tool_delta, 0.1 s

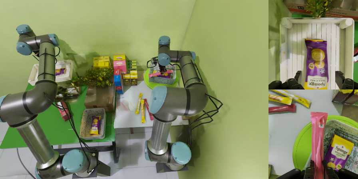R 204 878 764, 8 100 0, -22 2 97, 18. L -676 783 770, 0 100 0, 16 0 -99, 70. Camera 1098, -2 83 56, 100 2 0

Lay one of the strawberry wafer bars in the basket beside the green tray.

R475530507502498534501 L500500500500500500501
